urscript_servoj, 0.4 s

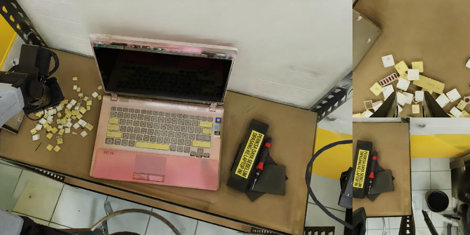R joints -12 78 99 -83 -5 -12, 280 -356 311, 47 -2 -88, 0 -100 2, 98. L joints 8 101 65 -39 -13 -30, 357 395 56, 22 25 -94, 64 -76 -6, 26. Camera 123 -36 895, 31 8 -95, 25 -97 0
servoj([-0.2178, 1.3611, 1.7271, -1.4568, -0.0868, -0.2029]) # right
rq_move(0) # right
servoj([0.1337, 1.7668, 1.1374, -0.6836, -0.2230, -0.5285]) # left
rq_move(189) # left

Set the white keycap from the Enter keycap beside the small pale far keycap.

servoj([0.1362, 1.8007, 1.1406, -0.6471, -0.2367, -0.5275]) # left
rq_move(190) # left
